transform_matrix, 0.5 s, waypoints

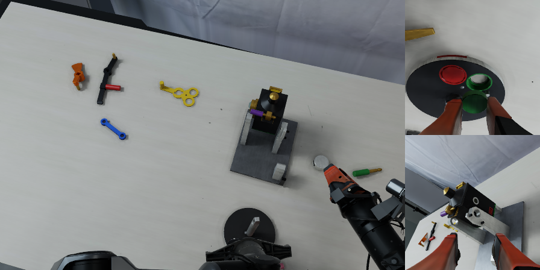R 375 -221 181, 80 53 -26, 17 -64 -75, 32. L 220 -83 51, 35 11 -93, -32 95 -1, 22. Camera 68 -32 895, 41 10 -91, 25 -97 0
right matrix: 0.568 0.174 0.805 0.375 -0.560 -0.635 0.532 -0.221 0.603 -0.753 -0.263 0.181; gripper: 0.032
left matrix: -0.879 -0.321 0.353 0.220 -0.302 0.947 0.109 -0.083 -0.369 -0.011 -0.929 0.051; gripper: 0.022

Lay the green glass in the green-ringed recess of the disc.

right matrix: 0.568 0.173 0.805 0.375 -0.560 -0.635 0.532 -0.221 0.603 -0.753 -0.263 0.181
left matrix: -0.880 -0.323 0.349 0.223 -0.301 0.946 0.118 -0.077 -0.368 -0.001 -0.930 0.032; gripper: 0.000
